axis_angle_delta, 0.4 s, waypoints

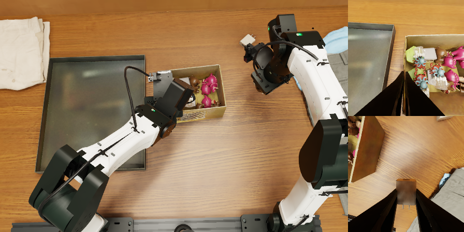R 387 -235 125, 11 1 -99, 51 -86 4, 34. L 370 60 90, 65 5 -76, 6 -100 -1, 5. Camera 17 29 898, 34 0 -94, -2 -100 -1

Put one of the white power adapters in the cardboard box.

right position: -0.7 15.9 1.1; rotation: -0.20 -0.05 -0.98 27.1; gripper: 0.0
left position: 0.0 0.0 0.0; rotation: -0.81 0.48 0.33 0.1; gripper: 0.0
